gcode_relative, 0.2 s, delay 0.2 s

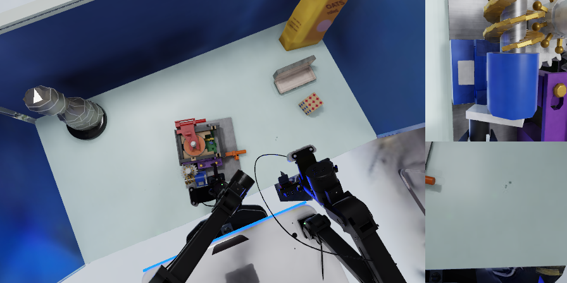R 221 -282 196, 47 -1 -88, -2 -100 0, 86. L 282 -32 54, 39 17 -91, 91 -19 36, 12. Camera 284 -35 968, 14 -6 -99, -37 -93 0

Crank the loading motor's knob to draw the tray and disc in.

T1 G91 G1 X0.0 Y0.0 Z0.0 A0.0 B0.0 C0.0 S86.8
T2 G91 G1 X3.7 Y-0.3 Z-1.2 A0.0 B-0.6 C0.0 S0.0
